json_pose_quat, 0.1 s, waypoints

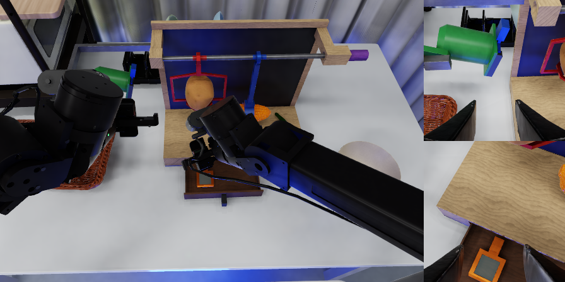R 329 -26 175, 57 29 -77, 43 -90 -2, 44. L 320 146 311, 84 -1 -55, -1 -100 1, 29. Camera -4 -4 699, 55 -4 -84, -3 -100 3
{"right": {"position": [0.329, -0.026, 0.175], "rotation": [0.085, -0.917, -0.205, -0.332], "gripper": 0.044}, "left": {"position": [0.320, 0.146, 0.311], "rotation": [0.007, 0.880, 0.000, 0.475], "gripper": 0.029}}

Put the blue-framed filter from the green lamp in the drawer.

{"right": {"position": [0.316, -0.043, 0.167], "rotation": [0.074, -0.938, -0.215, -0.263], "gripper": 0.048}, "left": {"position": [0.350, 0.138, 0.300], "rotation": [-0.059, 0.874, -0.031, 0.481], "gripper": 0.030}}
